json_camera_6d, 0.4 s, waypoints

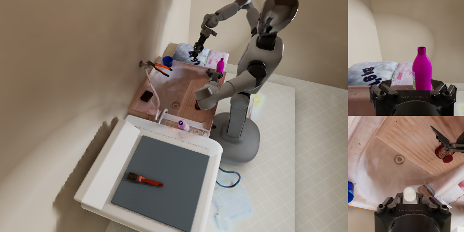R 154 -460 1558, -41 80 45, 38 60 -71, 29. L 339 -379 1615, 23 -62 75, 96 25 -8, 90. Camera 1261, 0 -55 -84
{"right": {"position": [0.154, -0.460, 1.558], "rotation": [0.830, 0.117, 0.545, 0.380, 0.595, -0.708], "gripper": 0.029}, "left": {"position": [0.339, -0.379, 1.615], "rotation": [0.138, -0.743, -0.655, 0.964, 0.251, -0.082], "gripper": 0.090}}

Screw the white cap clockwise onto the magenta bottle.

{"right": {"position": [0.170, -0.491, 1.551], "rotation": [0.754, -0.012, 0.657, 0.521, 0.619, -0.588], "gripper": 0.018}, "left": {"position": [0.374, -0.367, 1.647], "rotation": [0.084, -0.711, -0.698, 0.944, 0.280, -0.172], "gripper": 0.098}}
